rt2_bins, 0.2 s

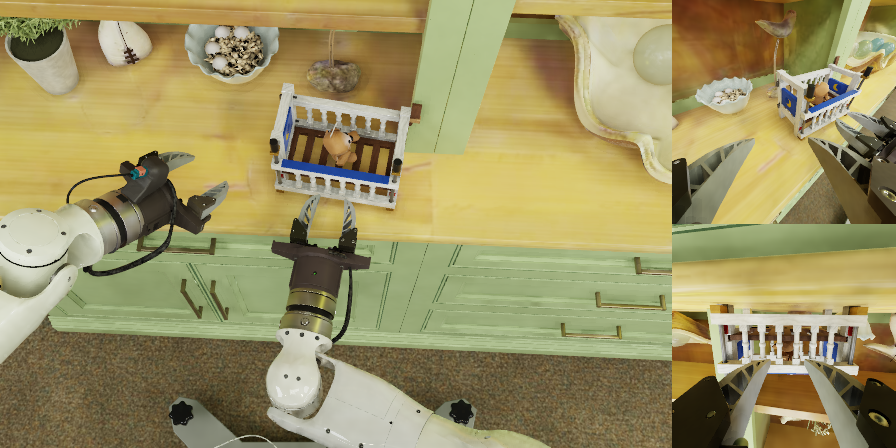R 545 -19 66, 98 -18 -4, 18 98 0, 38. L 561 166 140, 67 -56 -49, -64 -77 -1, 61. Camera 85 -26 1048, 40 0 -92, 0 -100 0

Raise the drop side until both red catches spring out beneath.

0 133 128 129 128 128 128 126 128 128 128 128 128 128 53
